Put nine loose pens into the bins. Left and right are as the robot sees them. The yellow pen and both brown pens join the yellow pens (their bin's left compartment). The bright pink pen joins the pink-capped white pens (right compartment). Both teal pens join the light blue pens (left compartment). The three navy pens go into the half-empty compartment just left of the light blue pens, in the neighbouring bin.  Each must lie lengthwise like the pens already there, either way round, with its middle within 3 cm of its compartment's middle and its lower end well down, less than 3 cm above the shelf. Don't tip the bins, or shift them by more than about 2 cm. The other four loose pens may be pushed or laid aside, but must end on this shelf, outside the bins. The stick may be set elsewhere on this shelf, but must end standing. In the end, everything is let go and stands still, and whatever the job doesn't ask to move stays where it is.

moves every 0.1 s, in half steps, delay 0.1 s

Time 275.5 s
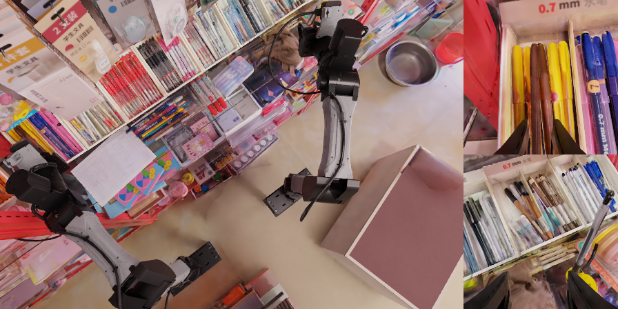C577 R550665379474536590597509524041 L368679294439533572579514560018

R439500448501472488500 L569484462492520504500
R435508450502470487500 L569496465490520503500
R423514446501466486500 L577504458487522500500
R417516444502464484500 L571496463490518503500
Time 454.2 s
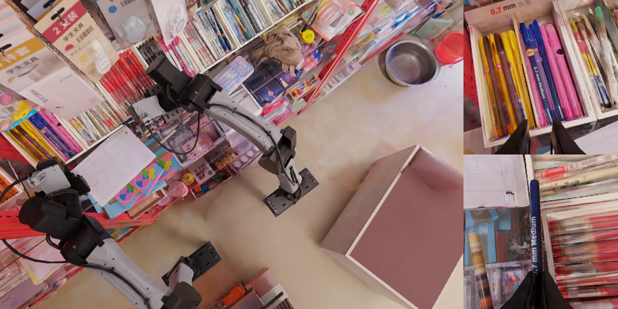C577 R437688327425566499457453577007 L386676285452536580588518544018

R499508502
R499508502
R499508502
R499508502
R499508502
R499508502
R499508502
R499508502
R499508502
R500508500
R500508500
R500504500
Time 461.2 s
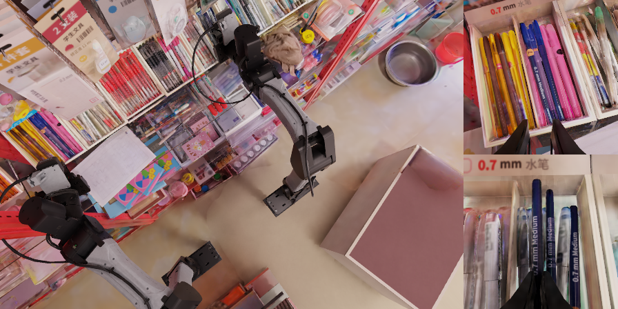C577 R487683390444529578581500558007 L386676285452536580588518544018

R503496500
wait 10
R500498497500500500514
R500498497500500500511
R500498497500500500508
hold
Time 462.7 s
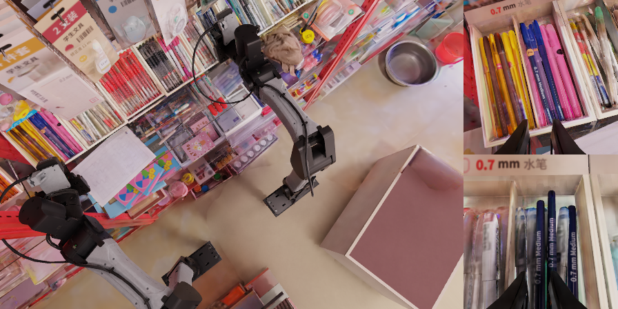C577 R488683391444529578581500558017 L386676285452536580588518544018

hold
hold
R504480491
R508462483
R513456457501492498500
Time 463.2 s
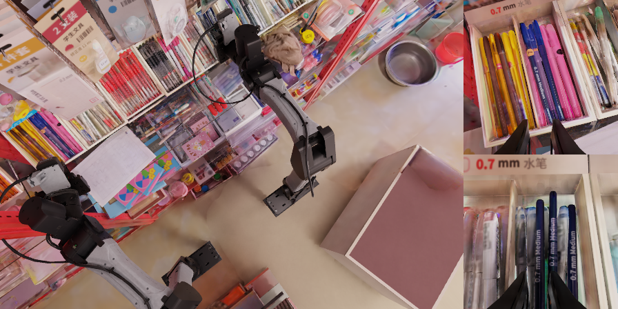C577 R488683390445530578581500558017 L386676285452536580588518544018

R515452434505486496500
R514466435504486495500
R513492427502482491500
R506520432497480488500
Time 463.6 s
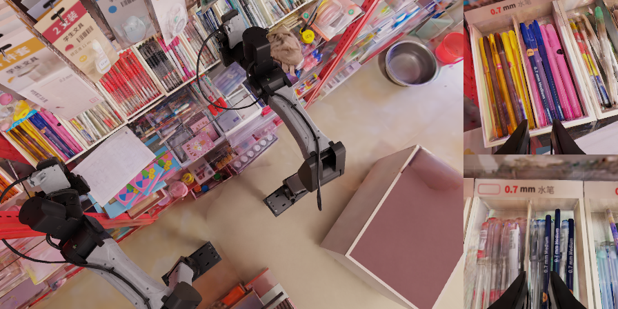C577 R492671380441525577579497561017 L386676285452536580588518544018

R504538432494478485500
R499530452496482489500
R497522458496484492500
R496520462496484492500
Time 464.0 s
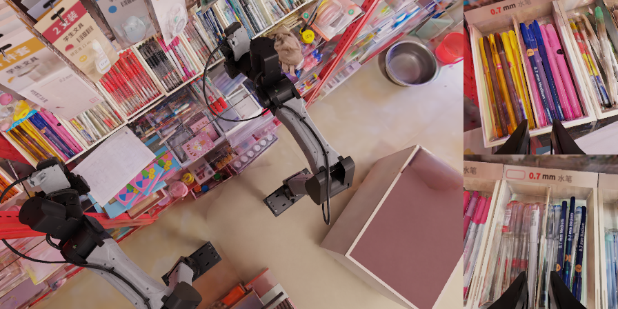C577 R493673371437529573574493567017 L386676285452536580588518544018

R498522463495486494500
R497520465496486495500
R496520472496488495500
R495520476496490495500
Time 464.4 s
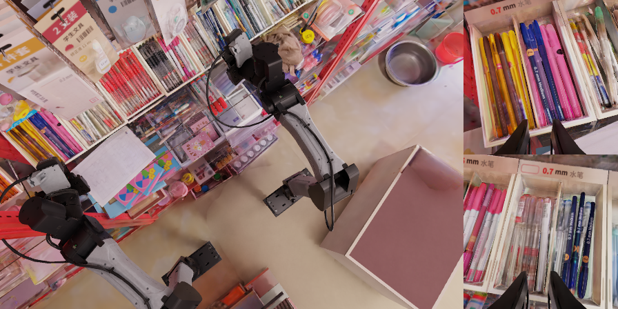C577 R494674366435530570571491570017 L386676285452536580588518544018

R496518479496490495500
R494520478495490496500
R494518478495490496500
R493518482495492496500
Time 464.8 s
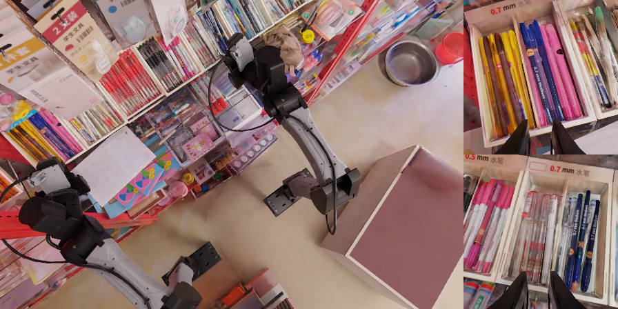C577 R495674363433530568569490572017 L386676285452536580588518544018

R493518490495492496500
R492520494495494496500
R491520496495494496500
R491518496496494499500
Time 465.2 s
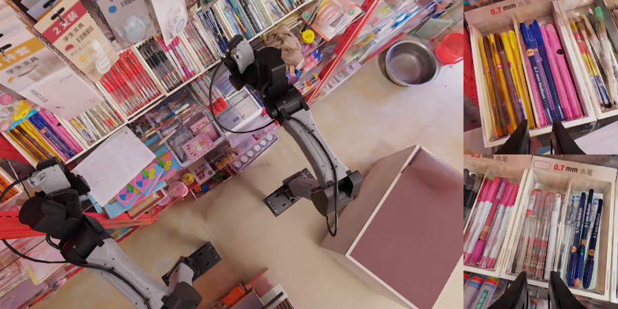C577 R495674362433531568568490572017 L386676285452536580588518544018

R492518497496496499500
R494516498
R496510499
R497504500
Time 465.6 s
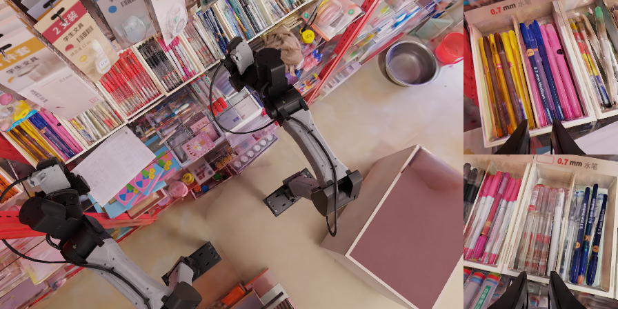C577 R495675362432532566567491573017 L386676285452536580588518544018

R497504500
R498504503
R498504503
R500504503
R500504503
R500504503
R499504502
R499504502
hold
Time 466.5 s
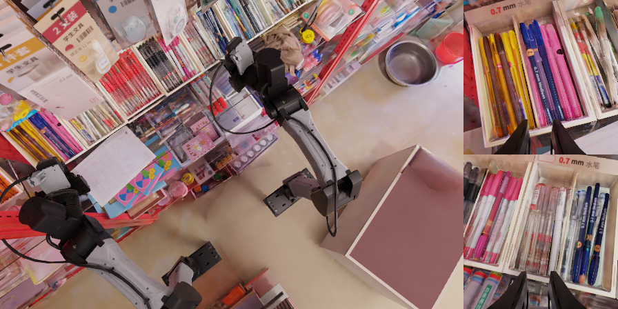C577 R495676362432533566567491574017 L386676285452536580588518544018

hold
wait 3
R511500516496504495500
R521502529494510491500
R539504547489518482500
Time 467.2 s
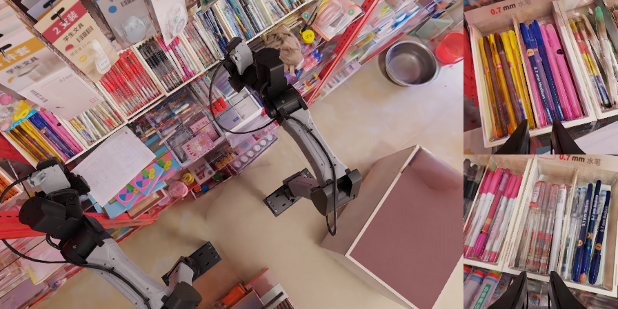C577 R495678363433535565567492573017 L386676285452536580588518544018

R557502561487524478500
R554498548489522479500
R556508548485522476500
R559516548482524471500
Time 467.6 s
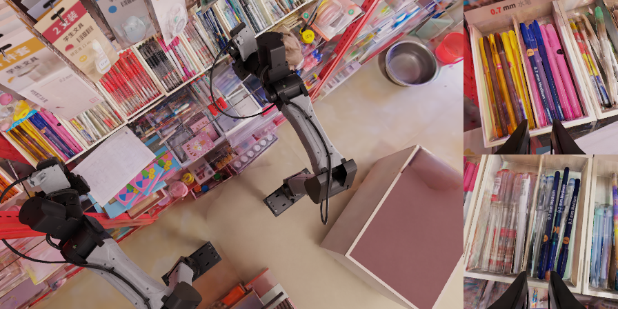C577 R501678372444545570574489567017 L386676285452536580588518544018

R555512547484522475500
R554516551484522475500
R548520549485520476500
R542514547489518479500
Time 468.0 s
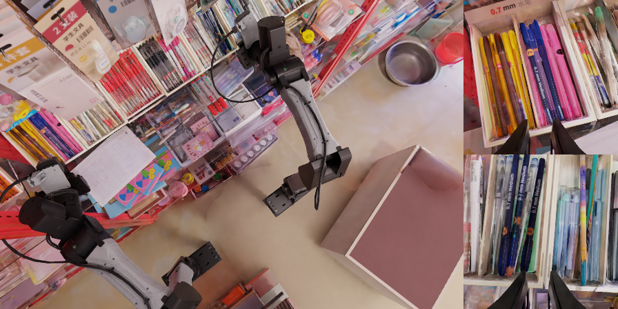C577 R507680382456555571579486559017 L386676285452536580588518544018

R531514541491514483500
R525510534492512487500
R518504529496508489500
R516502525496508492500
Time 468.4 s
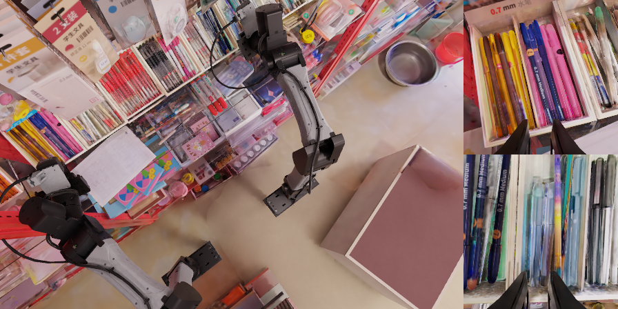C577 R510683389464561571581483556017 L386676285452536580588518544018

R515500519496506492500
R514496518498506493500
R514498518498504493500
R512498517499504494500
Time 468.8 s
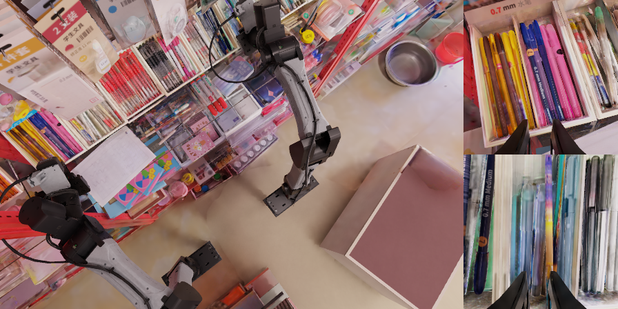C577 R510683392466562570582483555017 L386676285452536580588518544018

R512500517499504494500
R513498512498504496500
R511494508
R512492504
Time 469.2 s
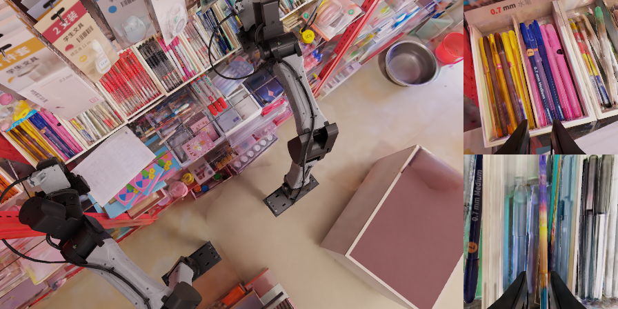C577 R510684394467563570582483554017 L386676285452536580588518544018

R512492501
R510492500
R510492503
R509492502
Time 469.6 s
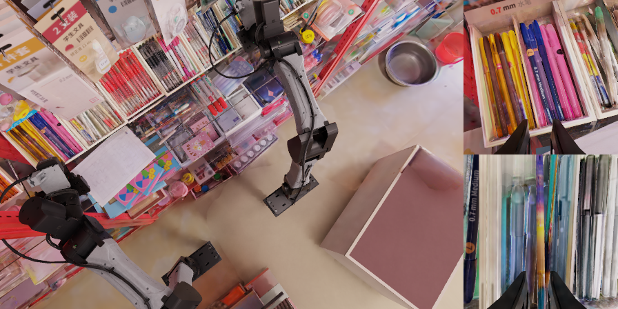C577 R511684394468563570582482554017 L386676285452536580588518544018

R506498502
hold
hold
hold
